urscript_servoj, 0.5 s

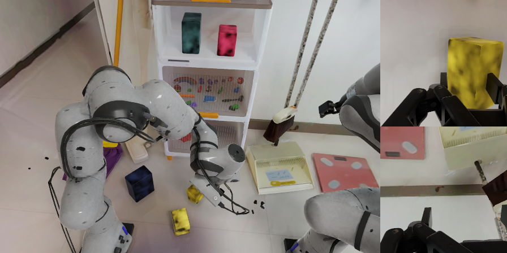R joints 15 -67 -19 -160 -23 123 8, 350 -431 408, 50 1 -87, -1 100 0, 89. L joints -78 11 13 -142 23 139 -52, 222 31 64, 19 31 -93, 52 77 36, 55. Camera -424 30 1002, 74 7 -66, 9 -100 1
servoj([0.2652, -1.1762, -0.3347, -2.7907, -0.3943, 2.1520, 0.1430]) # right
rq_move(1) # right
servoj([-1.3671, 0.1948, 0.2262, -2.4855, 0.4074, 2.4249, -0.9106]) # left
rq_move(97) # left

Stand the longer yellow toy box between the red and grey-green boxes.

rq_move(0) # right
servoj([-1.2832, 0.0861, 0.1845, -2.5347, 0.1496, 2.4966, -0.6541]) # left
rq_move(0) # left
